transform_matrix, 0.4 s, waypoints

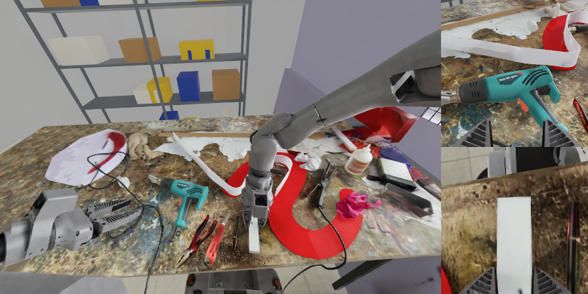R 190 -67 24, -21 1 -98, 8 100 0, 34. L 162 326 182, 68 -46 -58, -56 -83 0, 50. Base. Camera -103 25 628, 78 5 -62, 4 -100 -3
right matrix: -0.974 0.079 -0.214 0.190 0.077 0.997 0.015 -0.067 0.215 -0.002 -0.977 0.024; gripper: 0.034
left matrix: 0.480 -0.558 0.677 0.162 -0.322 -0.830 -0.456 0.326 0.816 0.001 -0.578 0.182; gripper: 0.050
base: 0.000 0.000 0.000

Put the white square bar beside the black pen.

right matrix: -0.974 0.085 -0.208 0.192 0.084 0.996 0.014 -0.067 0.209 -0.004 -0.978 0.023; gripper: 0.049
left matrix: 0.479 -0.558 0.677 0.162 -0.322 -0.830 -0.456 0.326 0.816 0.000 -0.577 0.182; gripper: 0.051
